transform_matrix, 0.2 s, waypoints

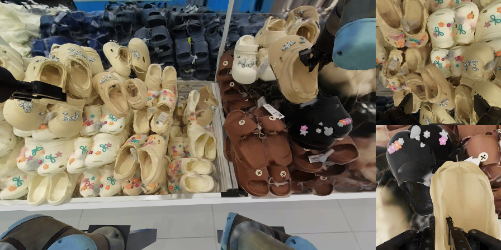R 520 -414 1353, 29 -32 -90, 11 95 -30, 17. L 372 371 1363, 49 1 -87, -1 100 1, 88. Camera 86 -4 1688, 53 0 -85, 1 -100 0
right matrix: -0.949 0.112 0.295 0.520 0.011 0.946 -0.324 -0.414 -0.315 -0.304 -0.899 1.353; gripper: 0.017
left matrix: -0.873 -0.012 0.488 0.372 -0.007 1.000 0.012 0.371 -0.488 0.007 -0.873 1.363; gripper: 0.088

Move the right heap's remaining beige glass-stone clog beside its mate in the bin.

right matrix: -0.955 0.091 0.283 0.535 0.011 0.962 -0.272 -0.353 -0.297 -0.257 -0.920 1.366; gripper: 0.000
